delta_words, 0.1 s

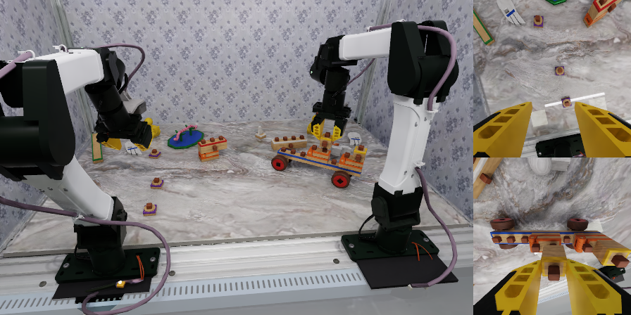R 263 369 764, 0 100 -1, 87 0 -49, 31. L -269 343 655, 5 93 38, 99 0 -13, 60. Camera 510, 0 50 87, 100 0 0

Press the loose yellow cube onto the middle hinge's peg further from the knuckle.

R up 1 tipaway 0 close 31 L open 1
